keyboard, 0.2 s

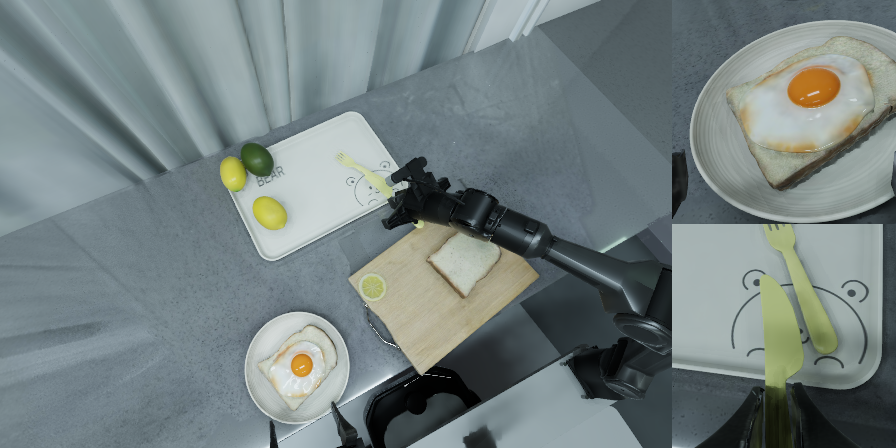R 125 691 312, -40 79 46, 79 4 62, 13. L -55 697 -95, -33 49 81, 94 21 26, 99. Camera 763, 0 94 35, 100 0 0

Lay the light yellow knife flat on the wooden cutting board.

R> d6 s28 e2 x6 L> a1 r4 w4 k4 e2 j1
